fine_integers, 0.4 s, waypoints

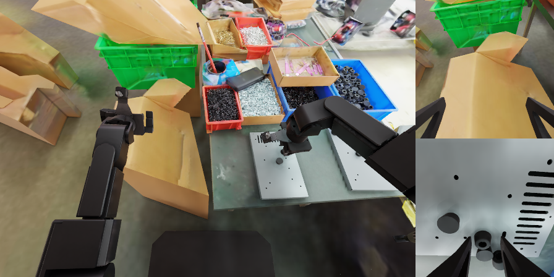R 514 -243 33, 0 -1 -100, 100 9 0, 37. L 600 270 108, 83 9 -55, 3 -99 -12, 99. Base. Camera 218 26 593, 52 0 -86, 0 -100 1
51405,-24261,3342,21203,23099,-102,3656,60005,26952,10796,-26649,440,-14235,9895,0,0,0

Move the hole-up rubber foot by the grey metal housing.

51405,-24261,3342,21247,23060,-163,2748,60104,27028,10863,-26575,434,-14429,9895,0,0,2
